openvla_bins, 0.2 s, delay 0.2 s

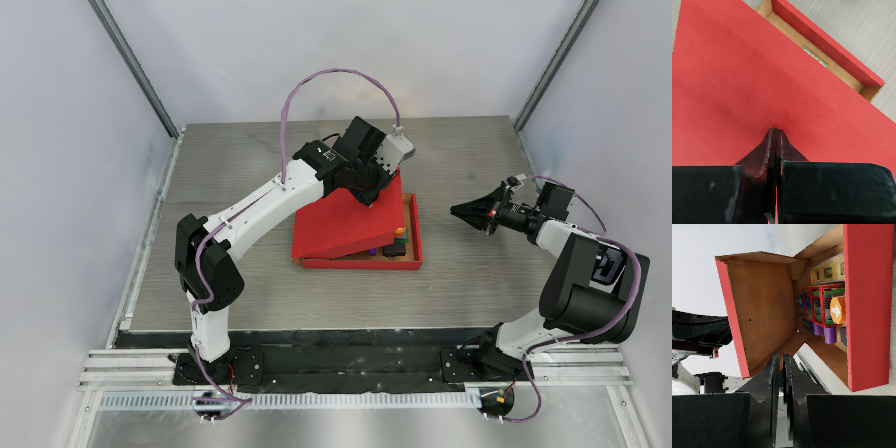R 295 -35 825, -79 -38 48, 18 61 78, 1. L 91 -67 791, 55 5 83, 58 70 -42, 0. Camera 853, -2 -50 -87

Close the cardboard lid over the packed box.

128 128 128 128 128 128 2 131 130 131 128 128 128 0
